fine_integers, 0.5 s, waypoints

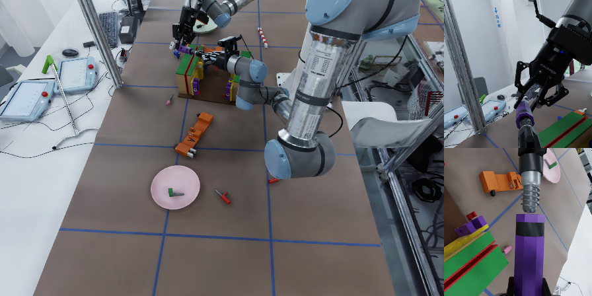R 625 -16 244, 29 63 -72, 58 48 66, 31. L 505 82 279, 76 -61 -22, -65 -74 -18, 11. Camera 377 1112 1026, 3 -58 -82, -100 -4 0
62508,-1645,24413,10775,26728,11685,3116,50543,8220,27856,20331,-9368,17348,1103

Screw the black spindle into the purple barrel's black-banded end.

62509,-1641,24422,10771,26729,11689,2,51066,8057,27649,20209,-9485,17403,16
